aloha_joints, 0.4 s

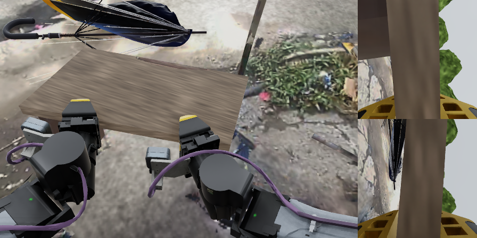R joints 60 84 42 34 38 -83, 297 -1 236, 93 36 -11, 12 0 99, 25. L joints -39 61 33 19 -50 -87, 325 207 257, 98 19 -11, 14 -15 98, 23. Camera 3 -1 704, 55 2 -83, 1 -100 -2
[-0.685, 1.073, 0.573, 0.333, -0.868, -1.527, 0.24, 1.045, 1.464, 0.735, 0.591, 0.670, -1.443, 0.27]

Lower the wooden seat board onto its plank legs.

[-0.710, 1.076, 0.448, 0.777, -0.849, -1.367, 0.00, 1.045, 1.529, 0.662, 1.006, 0.720, -1.622, 0.00]
